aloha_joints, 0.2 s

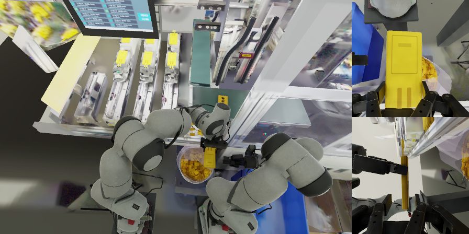R joints -51 20 -3 -142 40 82 -74, 261 -287 176, 7 99 -12, -10 -11 -99, 48. L joints -21 20 -31 -114 -2 118 134, 316 -202 165, -31 4 -95, 7 100 2, 70. Camera -86 3 1206, 52 2 -85, 6 -100 2
[-0.359, 0.354, -0.536, -1.981, -0.044, 2.061, 2.333, 0.79, -0.894, 0.344, -0.049, -2.482, 0.706, 1.435, -1.295, 0.54]

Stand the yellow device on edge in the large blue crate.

[-0.363, 0.358, -0.535, -1.968, -0.022, 2.039, 2.332, 0.33, -0.896, 0.361, -0.049, -2.469, 0.705, 1.430, -1.296, 0.54]
